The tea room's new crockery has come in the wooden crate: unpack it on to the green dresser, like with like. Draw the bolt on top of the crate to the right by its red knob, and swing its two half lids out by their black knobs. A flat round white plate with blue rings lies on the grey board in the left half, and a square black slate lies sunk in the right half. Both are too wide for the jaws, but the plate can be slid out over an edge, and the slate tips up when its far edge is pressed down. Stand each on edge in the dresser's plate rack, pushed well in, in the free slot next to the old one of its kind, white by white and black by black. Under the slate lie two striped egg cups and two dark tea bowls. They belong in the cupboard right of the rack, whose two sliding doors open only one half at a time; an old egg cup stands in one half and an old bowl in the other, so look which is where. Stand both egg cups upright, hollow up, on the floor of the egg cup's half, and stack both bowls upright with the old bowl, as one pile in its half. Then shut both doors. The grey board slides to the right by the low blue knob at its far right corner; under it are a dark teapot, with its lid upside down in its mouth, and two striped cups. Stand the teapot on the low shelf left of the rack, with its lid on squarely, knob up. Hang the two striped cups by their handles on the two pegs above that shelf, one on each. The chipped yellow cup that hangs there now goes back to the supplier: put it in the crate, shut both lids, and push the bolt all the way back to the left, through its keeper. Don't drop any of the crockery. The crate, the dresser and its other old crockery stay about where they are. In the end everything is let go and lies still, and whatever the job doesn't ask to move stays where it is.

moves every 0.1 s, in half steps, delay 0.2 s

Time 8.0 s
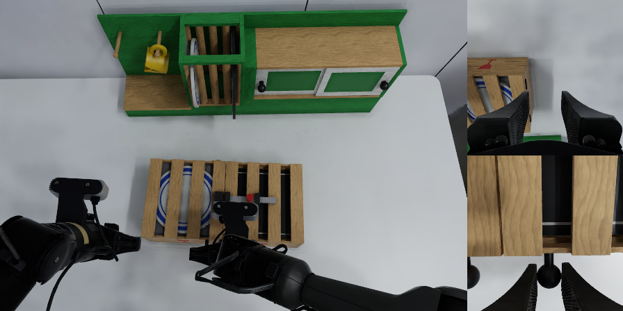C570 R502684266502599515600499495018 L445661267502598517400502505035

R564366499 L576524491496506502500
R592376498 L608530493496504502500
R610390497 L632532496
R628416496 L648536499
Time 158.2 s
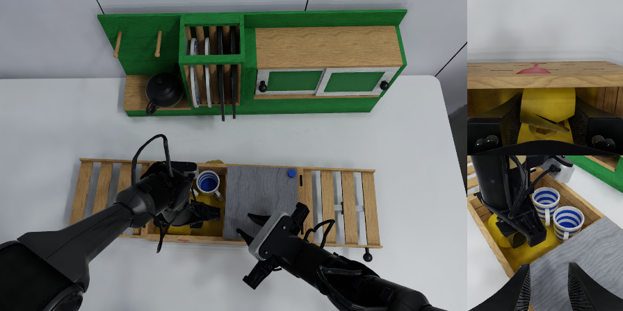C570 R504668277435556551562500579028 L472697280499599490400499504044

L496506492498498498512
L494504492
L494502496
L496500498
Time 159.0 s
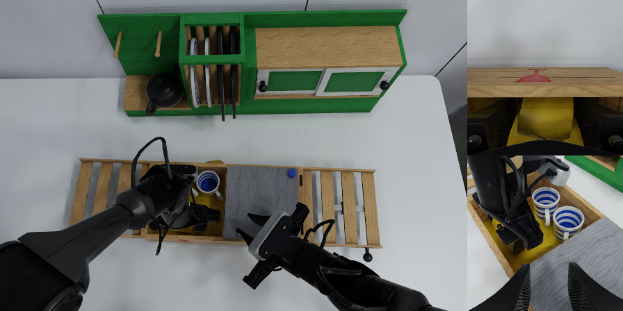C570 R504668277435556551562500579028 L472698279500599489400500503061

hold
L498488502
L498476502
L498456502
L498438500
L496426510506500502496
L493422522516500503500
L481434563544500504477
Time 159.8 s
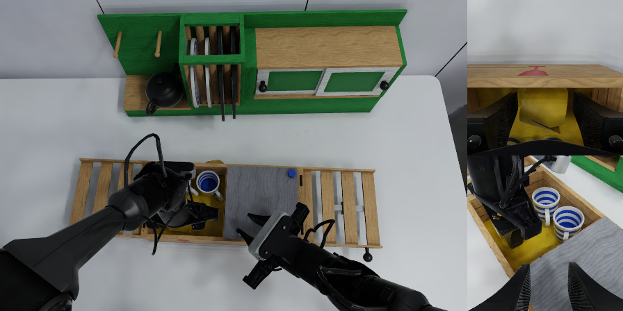C570 R504668277435556551562500579028 L472691279501599490400501503060

L470446597570498505479
L467470615576496499475
L471486615570498495484
L484504583546500494490
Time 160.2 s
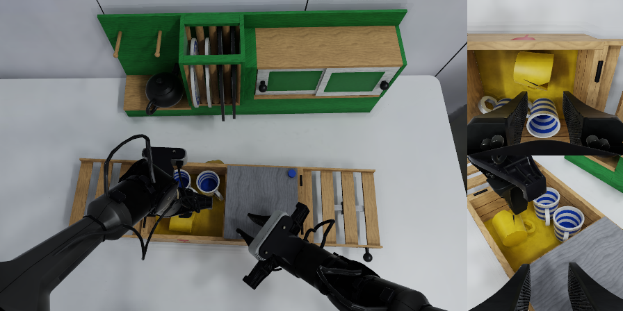C570 R504668277435556551562500579028 L468683290499598518400499502031

L493512556526500495500
L501512528512500497500
L502512510
L500508504
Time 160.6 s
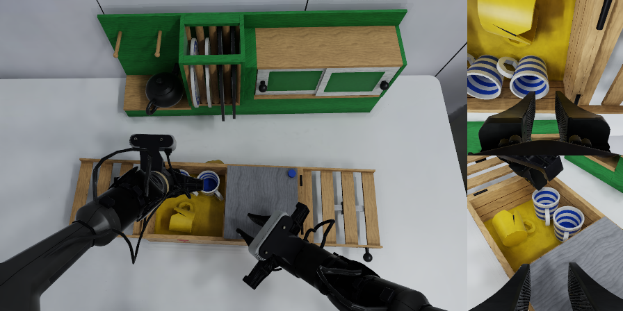C570 R504668277435556551562500579028 L465684301502593538400502502021

L500504502
L502504502
L500504502
L500504502
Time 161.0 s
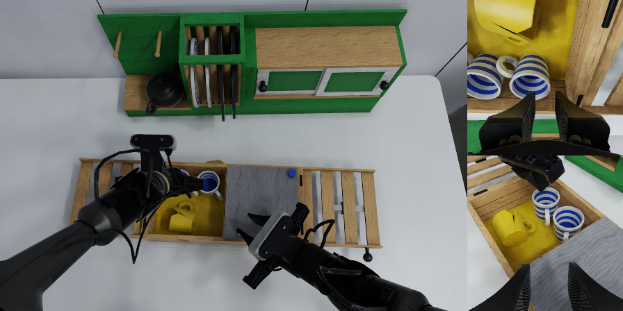C570 R504668277435556551562500579028 L465684301502592538400502502021

hold
hold
hold
hold
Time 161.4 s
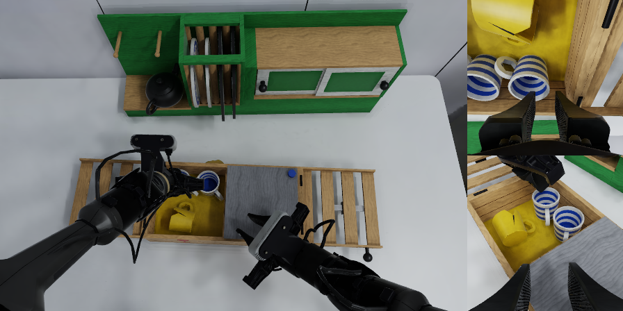C570 R504668277435556551562500579028 L465685301502592538400501502021

L502512502500502500500
L502526504500506500500
L502538504500508500500
L500542502500510502500
L498528500500506502500
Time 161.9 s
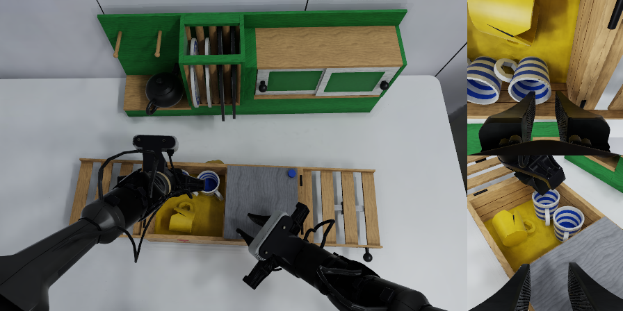C570 R504668277435556551562500579028 L466688302503592539400502504021

L498514500
L498504500500500500494
L498502500500500500494
hold
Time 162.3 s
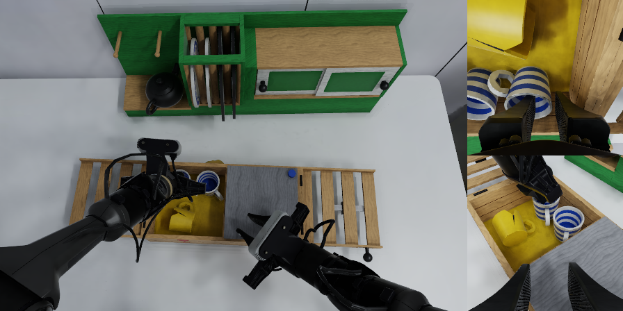C570 R504668277435556551562500579028 L466692302504592539400501507019

hold
hold
hold
L498500498498500500484
L500500500500500500484
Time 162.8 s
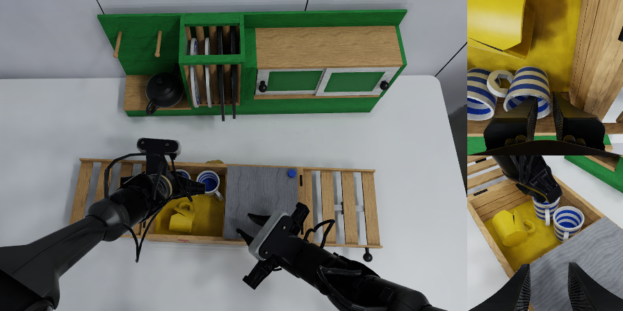C570 R504668277435556551562500579028 L466692302504592539400501507016

L500500500500500500493
L500500500500500500493
L500500498498500500493
L498488498
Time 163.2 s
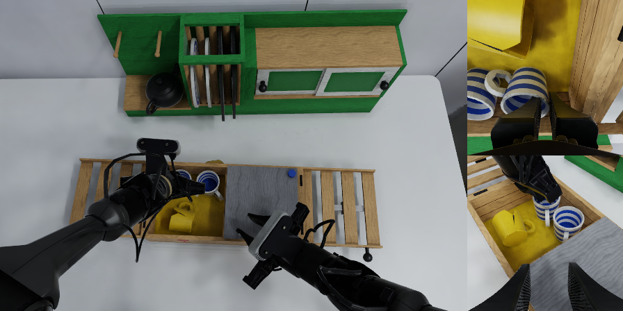C570 R504668277435556551562500579028 L466692302504592539400501507008

L494474496
L488442491
L486408489
L480378493502494494493
L480360501503488488493
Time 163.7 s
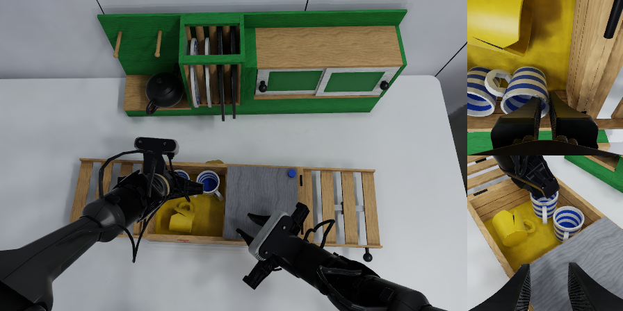C570 R504668277435556551562500579028 L464686301503593537400501507008

L476378533504466464493
L473402557503448444493
L472428577503436430493
L474436585505432424493
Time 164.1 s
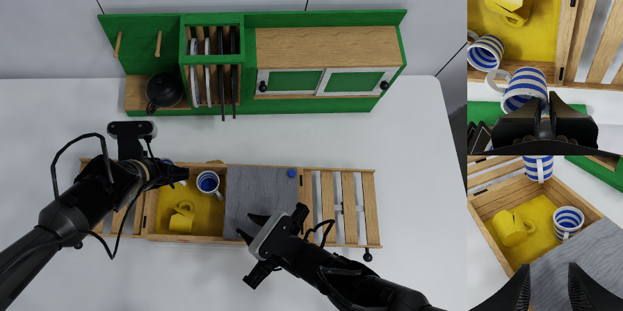C570 R504668277435556551562500579028 L459669304510592538402515491008

L478438593510432422493
L477440601512432422493
L477442609511434424493
L479442615513436427493
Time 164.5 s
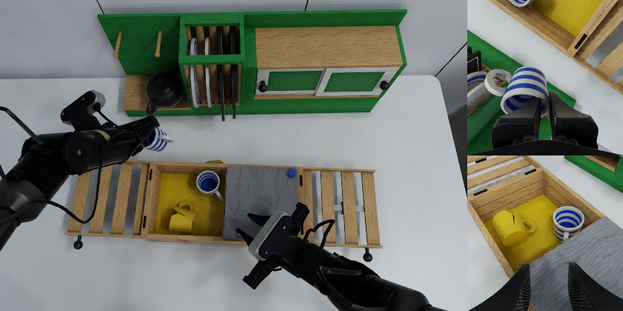C570 R504668277435556551562500579028 L454662317530583547427551455008

L497456614512454447493
L515470611511472468493
L522480587509488486493
L525486565506496492494
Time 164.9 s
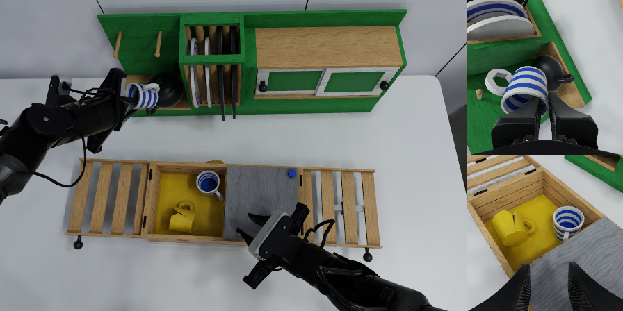C570 R504668277435556551562500579028 L452657336538570560462571441007

L520484537
L515484519
L514482507
L512482505
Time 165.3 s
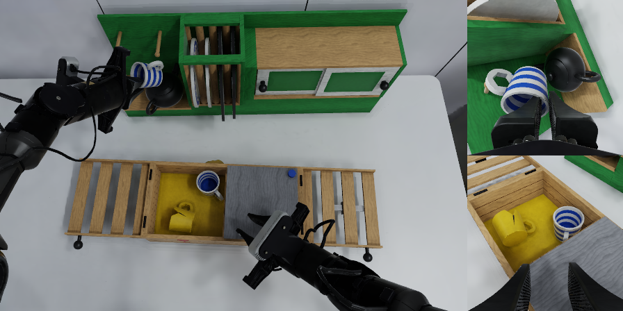C570 R504668277435556551562500579028 L454658343538568562466573440007

L512482505
L512482505
L512486503
L508490500
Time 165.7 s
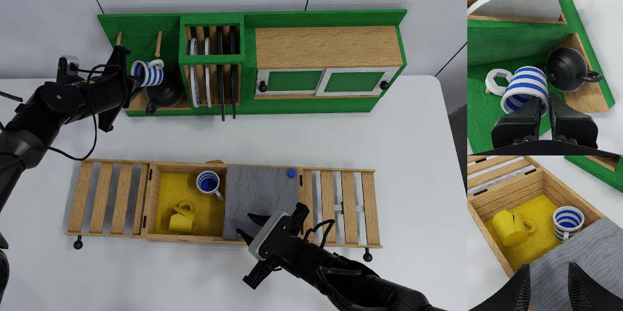C570 R504668277435556551562500579028 L454657344538568563466573441007

L504494500
L500496500
hold
hold
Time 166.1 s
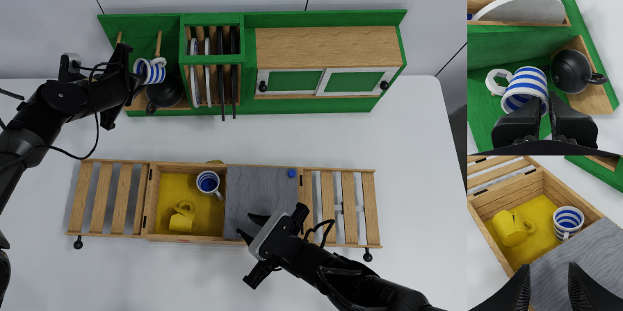C570 R504668277435556551562500579028 L455656344539567563466574442007

hold
L502500506498502492494
L503500514497504486494
L501502524497504486494
L493508532496502490494
L490510536
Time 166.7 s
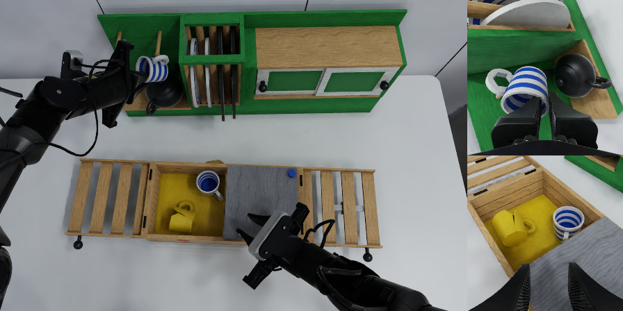C570 R504668277435556551562500579028 L457655345544566561468575442007

L490506540
L493508532
L495512524
L497514512500498500516
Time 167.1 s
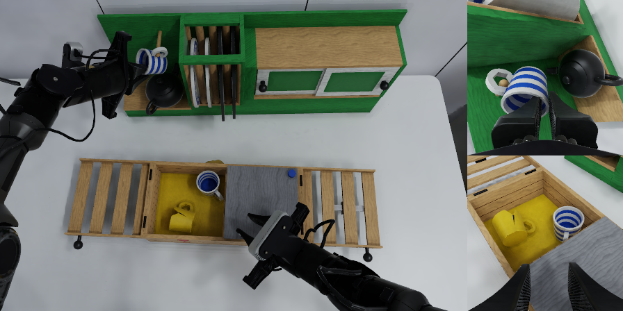C570 R504668277435556551562500579028 L455656351545565561469575442007

L496514506500498500516
L496510502500498500511
L496510502
L496510502
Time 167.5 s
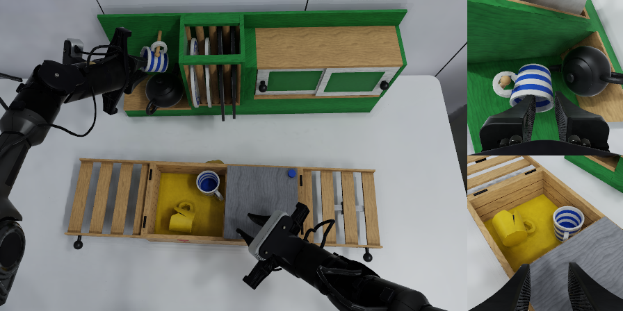C570 R504668277435556551562500579028 L455657352545565561469575442021

L496510502
L496510502
L498510500
L498510500
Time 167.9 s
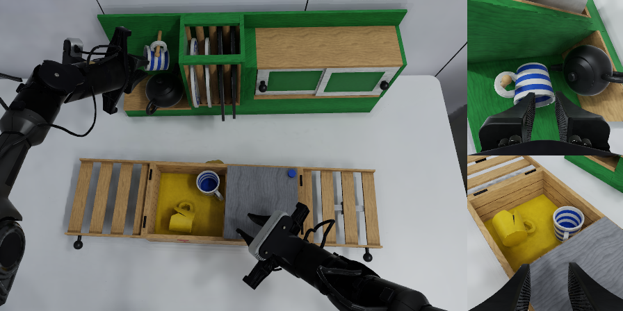C570 R504668277435556551562500579028 L455657353545565562469576443021

L498506500
hold
hold
hold
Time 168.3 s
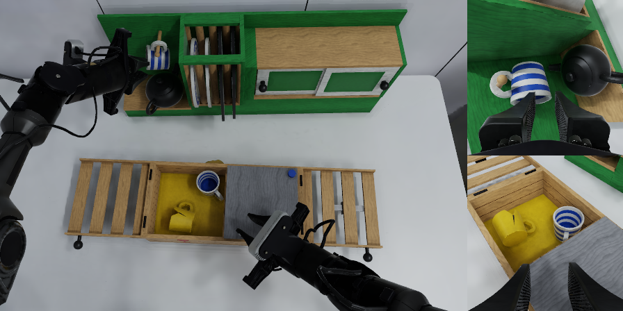C570 R504668277435556551562500579028 L455658353545565561470576442021

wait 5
L492494494
L484488489
L479480471
L472468455
L486468415502508504500
L499476386502512510500
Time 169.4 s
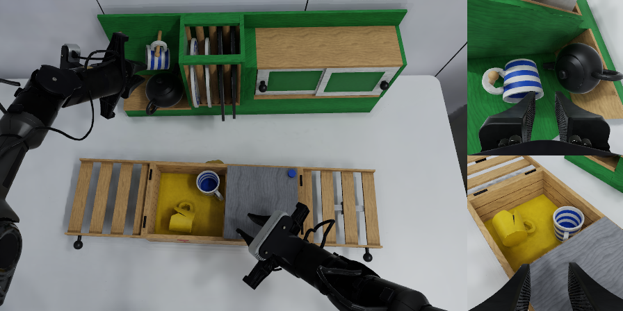C570 R504668277435556551562500579028 L452658349544566561470574441021

L532498379503534530500
L557514390504550548500
L576526405505566562500
L580532412507572570500
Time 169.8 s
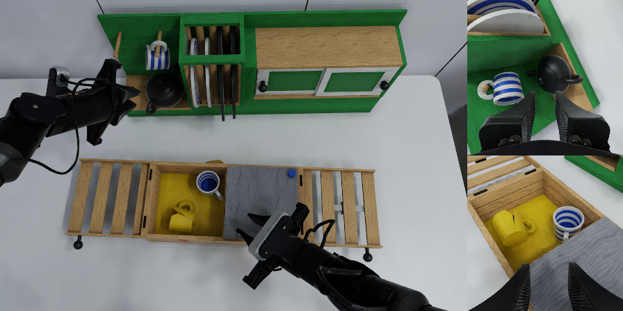C570 R504668277435556551562500579028 L454658331544572554454570445021

L576534417509574570500
L574532419509574568500
L570532419511574567500
L568532421511574565500
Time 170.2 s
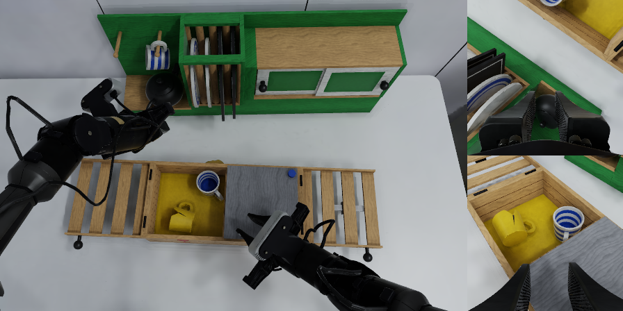C570 R504668277435556551562500579028 L468665317533585540414545477021

L561542429513572561500
L557552435515570557500
L538568460512550541500
L525580483509530526500
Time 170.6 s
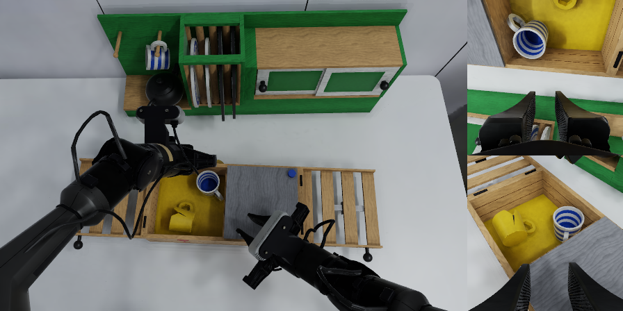C570 R504668277435556551562500579028 L478671304519592535403513519021

L512568501505514512500
L506552506504506504500
L504528504
L504512502
